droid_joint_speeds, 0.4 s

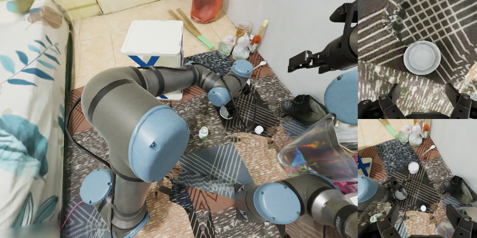R joints -73 -55 -111 -79 83 16, 377 -359 419, 46 0 -89, -1 -100 0, 88. L joints -127 -119 -94 -59 91 13, 426 -184 63, 0 0 -100, -77 -64 0, 88. Camera -20 -12 790, 47 8 -88, 9 -100 -4

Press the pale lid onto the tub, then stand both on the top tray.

[0.00, 0.00, 0.00, 0.00, 0.00, 0.00, 0.00, -0.02, -0.17, 0.05, 0.13, 0.00, -0.02, 0.00]
